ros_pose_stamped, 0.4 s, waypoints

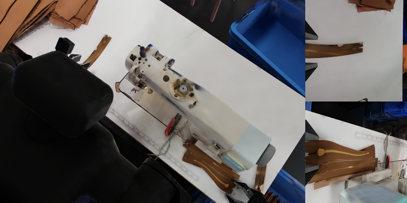R 198 -464 21, 8 77 -64, 99 0 13, 41. L 232 268 48, 69 0 -73, 0 -100 0, 39. Camera 49 -217 1093, 21 16 -97, 62 -79 0
right_pose: {position: {x: 0.1978, y: -0.4637, z: 0.0210}, orientation: {x: -0.620, y: -0.659, z: -0.339, w: 0.257}}
right_gripper: {position: 0.0413}
left_pose: {position: {x: 0.2318, y: 0.2683, z: 0.0477}, orientation: {x: -0.930, y: 0.001, z: -0.368, w: 0.001}}
left_gripper: {position: 0.0391}

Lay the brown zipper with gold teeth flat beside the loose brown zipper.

right_pose: {position: {x: 0.1927, y: -0.4547, z: 0.0346}, orientation: {x: -0.621, y: -0.658, z: -0.335, w: 0.261}}
right_gripper: {position: 0.0283}
left_pose: {position: {x: 0.2280, y: 0.2510, z: 0.0517}, orientation: {x: -0.927, y: 0.073, z: -0.368, w: -0.032}}
left_gripper: {position: 0.0389}
